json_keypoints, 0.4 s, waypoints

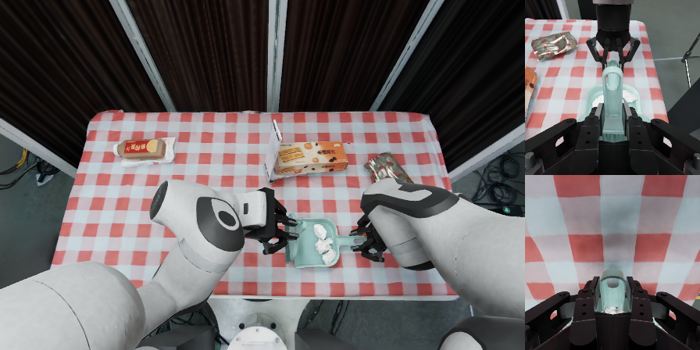R 351 -300 47, -1 38 -93, -100 -3 0, 30. L 345 -104 191, 2 -73 -68, -100 -3 0, 20. Camera 188 -44 886, 39 1 -92, 3 -100 0
{"right": {"points": [351.9, -345.5, 157.8, 376.1, -299.7, 46.6, 325.7, -301.2, 46.5]}, "left": {"points": [342.6, -16.5, 272.7, 324.7, -105.0, 191.2, 365.0, -103.9, 191.1]}}

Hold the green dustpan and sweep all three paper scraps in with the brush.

{"right": {"points": [351.5, -338.9, 160.2, 360.7, -292.8, 49.3, 340.7, -293.3, 49.3]}, "left": {"points": [340.7, -27.7, 281.9, 332.9, -90.2, 179.3, 352.8, -91.3, 180.4]}}
